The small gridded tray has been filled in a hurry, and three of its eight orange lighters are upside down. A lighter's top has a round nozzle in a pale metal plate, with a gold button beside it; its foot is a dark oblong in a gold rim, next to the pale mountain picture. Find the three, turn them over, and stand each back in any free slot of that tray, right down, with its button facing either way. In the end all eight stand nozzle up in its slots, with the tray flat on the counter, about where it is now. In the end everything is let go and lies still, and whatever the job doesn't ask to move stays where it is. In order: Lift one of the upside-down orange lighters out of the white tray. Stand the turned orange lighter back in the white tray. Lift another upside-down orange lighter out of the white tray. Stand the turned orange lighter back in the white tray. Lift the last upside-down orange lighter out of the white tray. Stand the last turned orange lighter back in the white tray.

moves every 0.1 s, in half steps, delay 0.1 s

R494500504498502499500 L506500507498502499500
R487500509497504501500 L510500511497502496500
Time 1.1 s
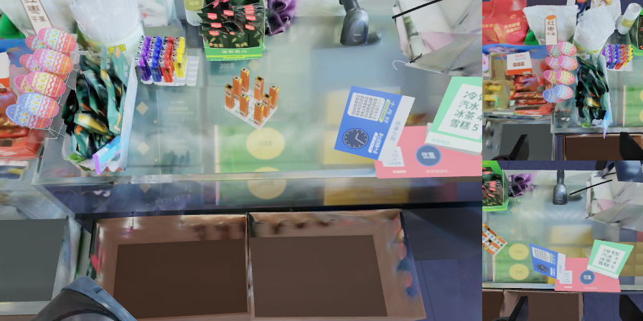C564 R587586332497589546600501505087 L408585328500587549600498504088

R468502521495508502500 L524502529493504492500
R450502532490514502500 L537502544491508487500
R425516547487520505460 L558514565484510482460
R406530560482526505460 L574526583481514475460
R382554573477532507460 L591546602474518470460
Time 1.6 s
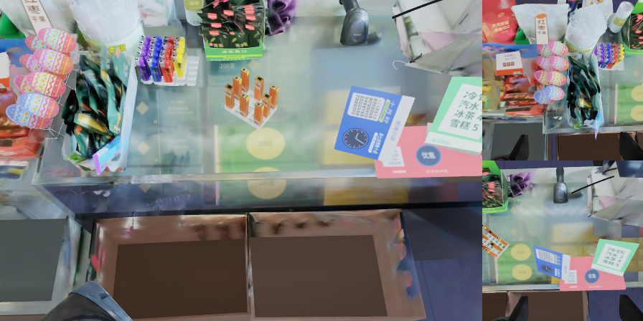C564 R582587336498590543600502500087 L412586332505589545600493501088

R366574583475536506490 L606564618470520466490
R349598593472540507460 L619584633467524462460
R337616598470544508466 L628600641464524459465
R330636604467546509480 L636618649463526456479
R324650608467548509481 L638630653461526455481
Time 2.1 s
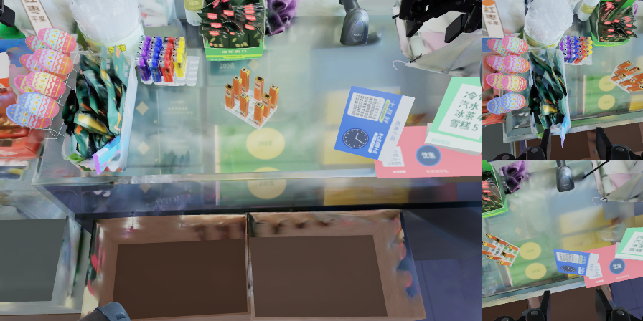C564 R565597347502595532598504483047 L425594348523592532597477494048

R325662606467546509486 L639640651461526455486
R327670605467546509500 L636644648463526456500
R337670598470544508500 L627646639465524457500
R347670592472540509500 L620646631468522461500
R365660581475536506500 L605638615472520465500
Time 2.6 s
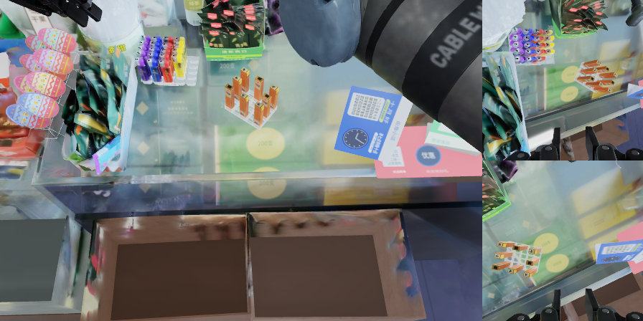C564 R537623364503599513590503457028 L447616373549587507587452488028

R380652572478532505500 L594630601474518470500
R405634557482524505500 L574616579480514477500
R426620545487520505500 L557602562484512482500
R451596530492512503500 L539582540490508489500
R469574519495508502500 L523564526494504493500
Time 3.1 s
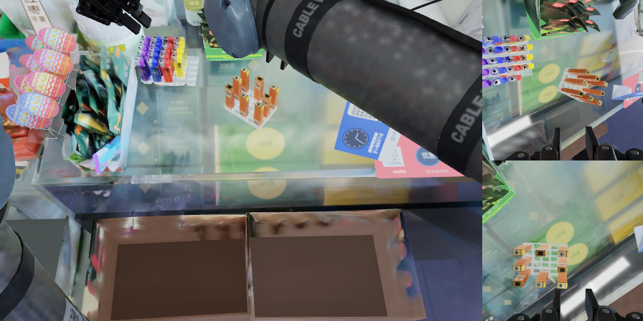C564 R520644374501600501582500443028 L460635387561578492577438487028

R482550509 L513542515
R491530505 L507526508
R495518502 L503516504
R497510501 L502510501
R497506501 L502506501
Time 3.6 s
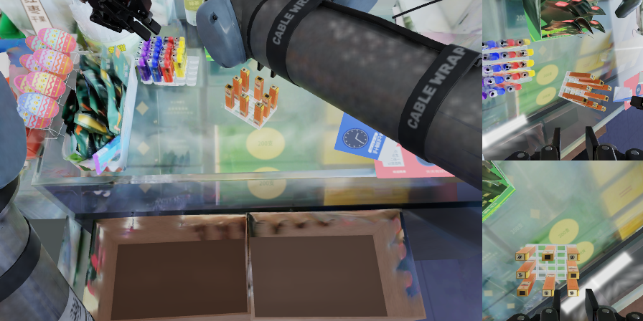C564 R517652376500600500581500441028 L462641389563577490576436487028

hold
hold
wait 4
R504504497
R504510495
R506526492500502500500
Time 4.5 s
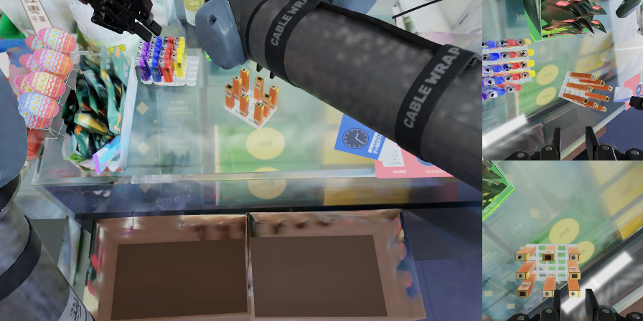C564 R517653376500600500581500441028 L463641390563577490576436488028

R509540491
R508558493
R506572492
R504582495
R504588497
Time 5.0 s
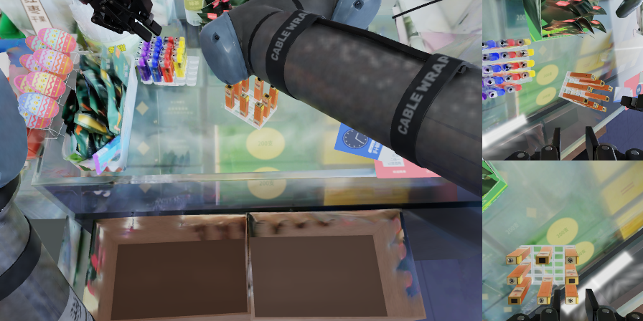C564 R518659375500600500580500441028 L463641390563577490576436488028

R503584499
R503580499
R503564499
R502550501
R502532501
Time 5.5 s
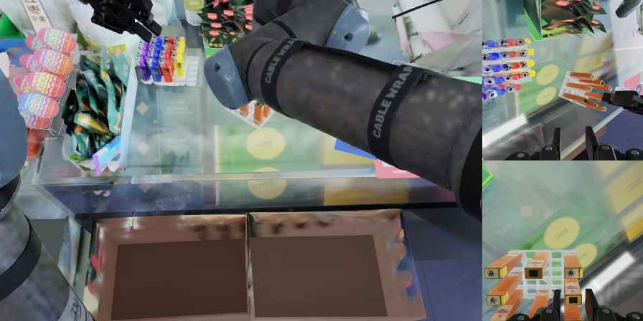C564 R518671375500600500580500440028 L463641389563577490576436488028

R500520500
R500510500500502500472
R502504501500502500472 L500498500
R502502501500502500472
hold
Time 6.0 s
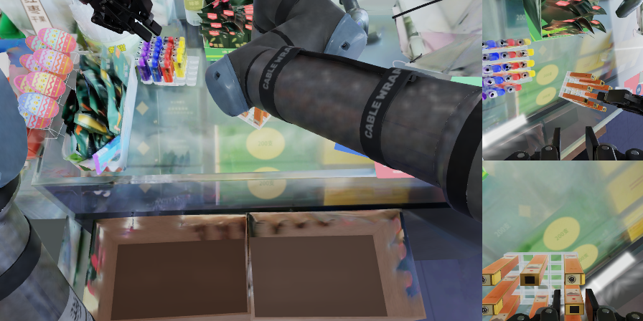C564 R518674375500600500580500440023 L463641390563577490576436488028

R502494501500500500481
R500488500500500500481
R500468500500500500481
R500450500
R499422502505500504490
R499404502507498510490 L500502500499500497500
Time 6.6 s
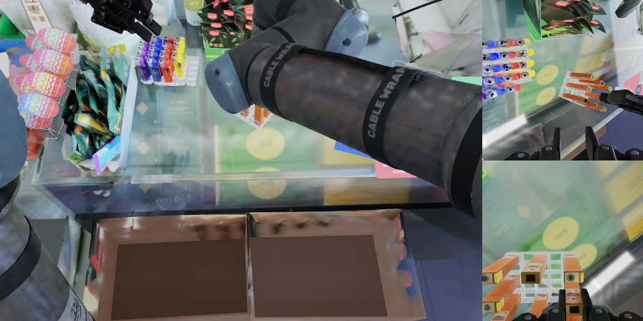C564 R518672375500600499580499440017 L463641390563577490576436488028

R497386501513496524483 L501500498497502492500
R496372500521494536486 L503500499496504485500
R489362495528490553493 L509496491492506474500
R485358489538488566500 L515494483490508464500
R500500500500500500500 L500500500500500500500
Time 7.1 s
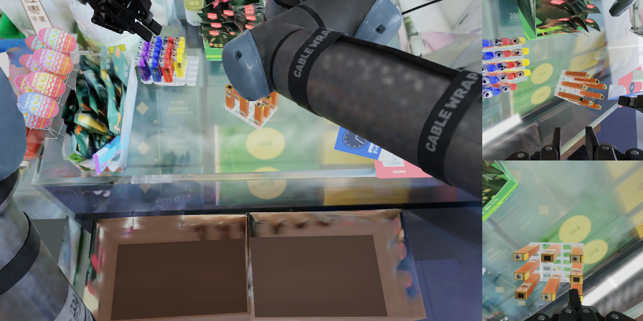C564 R518658375490599505580511441000 L463641389566574488573433487028

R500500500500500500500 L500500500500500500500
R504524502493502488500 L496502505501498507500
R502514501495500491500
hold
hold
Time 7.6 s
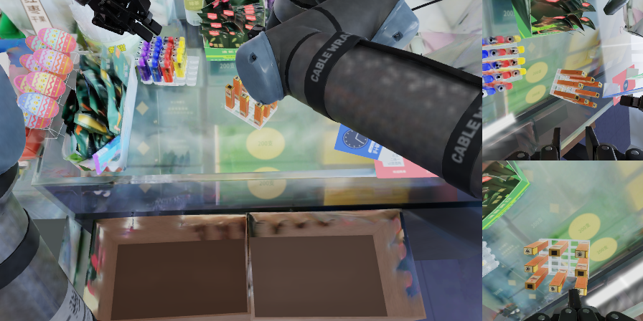C564 R517654374482598509580519443000 L463640389569571487570430488028

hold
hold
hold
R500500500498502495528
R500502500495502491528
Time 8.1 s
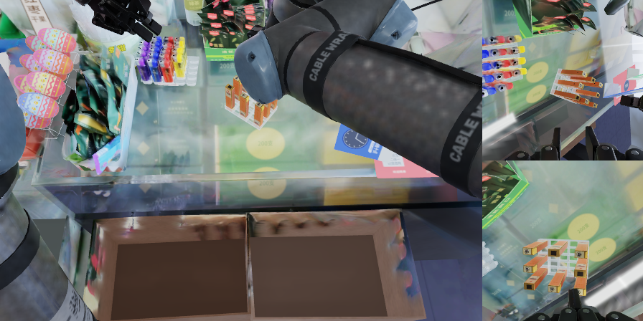C564 R517654374483598508580519443000 L463640389568572487571430488028

R502512501492504483528
R504522502487504476528
R504536502486506474518
R504548500485506471500
R504560500489504477500
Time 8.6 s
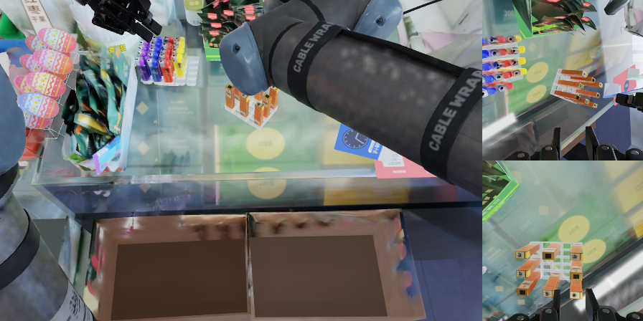C564 R518656375492600504580509441028 L463640389568572487571430488028

R503568499492502485500
R502574501495502491500
R502576501
R500572500
R501566498
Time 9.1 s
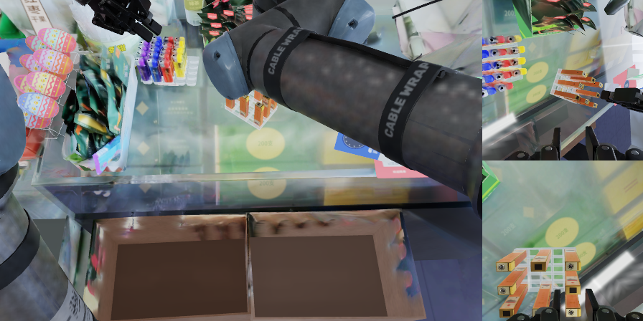C564 R518665375500600500580500440027 L463640389568572487571430488028

R501552498
R501542498
R500528500
R500518500
R500510500500500500472
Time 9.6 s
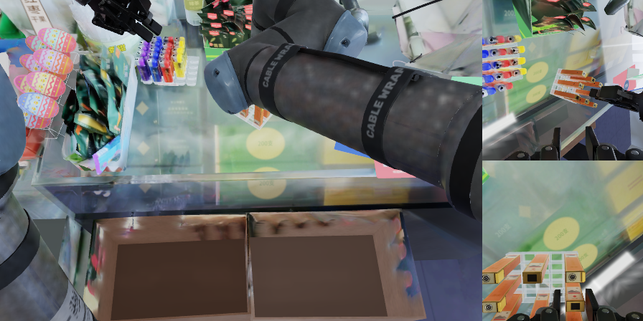C564 R518673375500600500580499440027 L463640389568572487571430488028

R501504498500500500472
R501502498500500500472
R501502498
R500494500502500501481
R500488500500500500481
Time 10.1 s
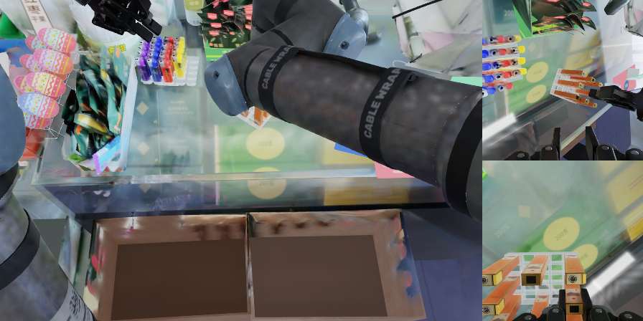C564 R518674375500600500580499440018 L463640389568572487571430488028

R500468500500500500481
R500450500
R499422502504500506490
R499404502507498510490
R497384501513496524490 L503500499499502493500
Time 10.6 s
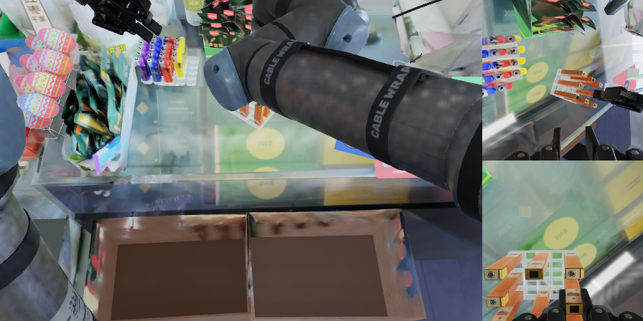C564 R518670375500600500580500440018 L463640389568572487571430488028

R497372501519494535490 L504498497497502488500
R491362496528490553490 L509494491496504476500
R485358491537488568490 L514492484493506468500
R476358480545486583490 L524484472489508457500
R469360472552484593490 L533478462488510450500
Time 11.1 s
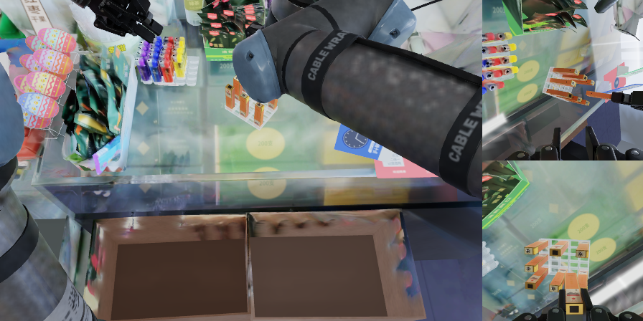C564 R517654374483598508580518443018 L464640388573567485566426488028

R460372462556482601490 L543472451484510444500
R458382454558482607490 L550468444484510440500
R455404446560480608490 L556464438483510437500
R455420439560480608490 L558460432484510435500
R456444438557480604490 L558460432483510437500
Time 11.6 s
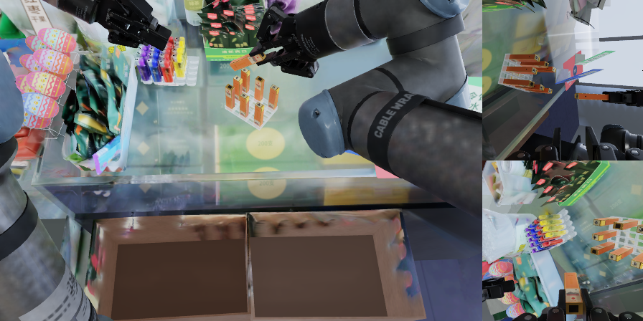C564 R510634370433568531557573463018 L471635380588540475539408491028

R456460433556480601490 L557460434484510440500
R460472435554482593490 L551464442485510447500
R464482435550482587490 L547468447489508453500
R471490440540486574490 L536474460490506464500
R479494446534488560490 L528482469493504472500
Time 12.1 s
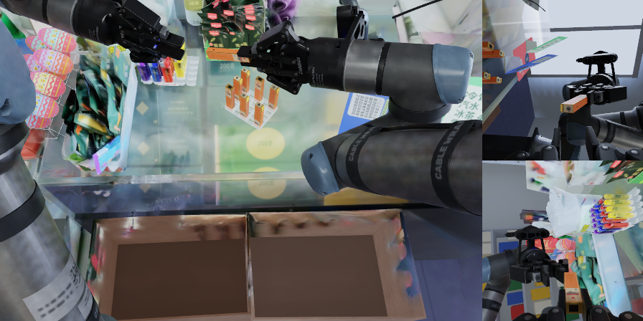C564 R504628365411526536522597487018 L479630370594511468510401497028

R486498458524490544490 L517488482495502482500
R492500470516492527490 L510494489496502489500
R497500483508496515490 L505498494
R497500492506498507490
hold
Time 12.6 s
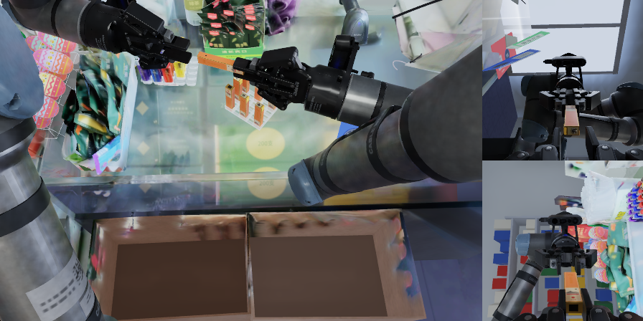C564 R502628359406501534501600499018 L482628367594501467501400500028

hold
hold
hold
hold
hold
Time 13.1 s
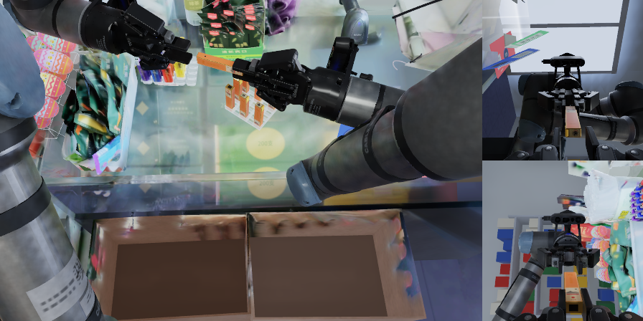C564 R501628358406500534500600500018 L482628366594500466500400500028

hold
hold
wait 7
L507498499
L515498496
L529498489
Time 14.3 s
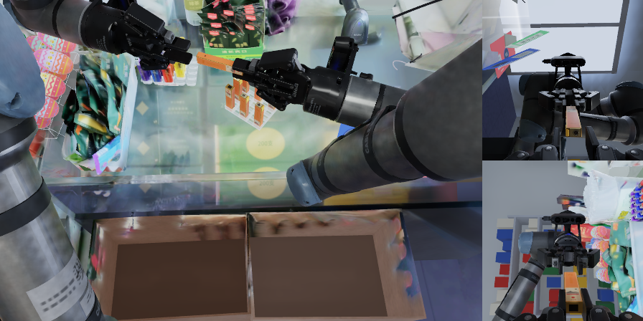C564 R501628359406500534500600500018 L482628367594500466500400500028

L543498485
L549498481
L551498482
L540498485
L527498489
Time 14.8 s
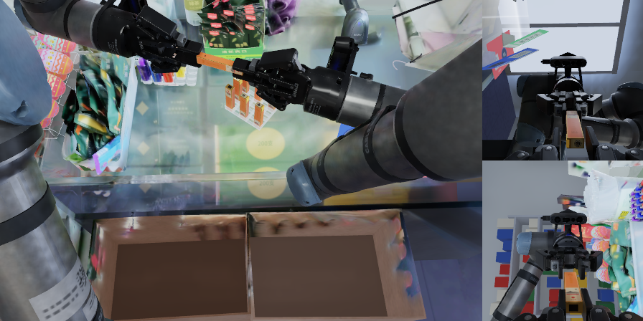C564 R501628359406500534500600500018 L488628365594500466500400500028

L516498494502500501472
R500500500 L509498495502500501472
L505498498500500500472
hold
R500500500498500499514 L501498498500500500481
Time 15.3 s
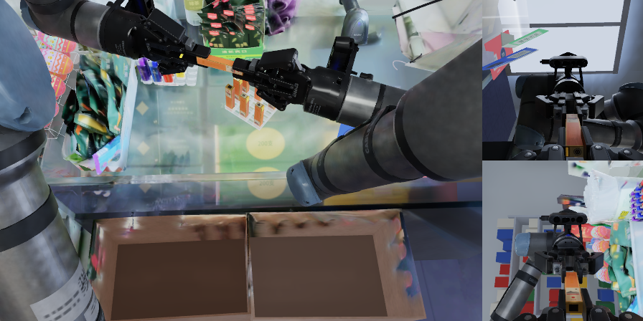C564 R501628359406500534500600500018 L490628364594501466501400500018

R500500500498500499510 L501498498500500500482
R511500496498500499510 L501498498500500500482
R521500492500500500510 L501500498
R545502484500500500509
R568500477
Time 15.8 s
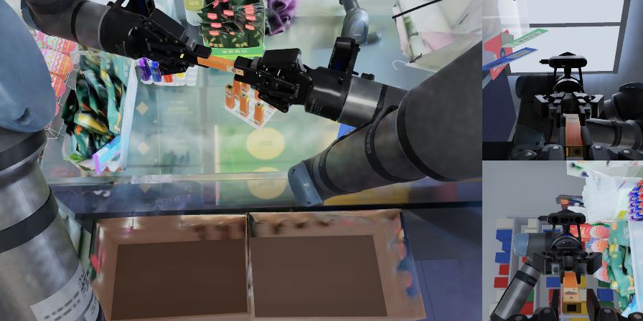C564 R502628358406501534500600500029 L491627363594501466501400500018

R586502472498500495500 L504504502504500506490
R599504471495502491500 L508508502509500513490
R597510477492504483500 L521516503521500530490
R592516483490504478500 L531524504532500546490
R587522490487506472500 L546536506546500568490
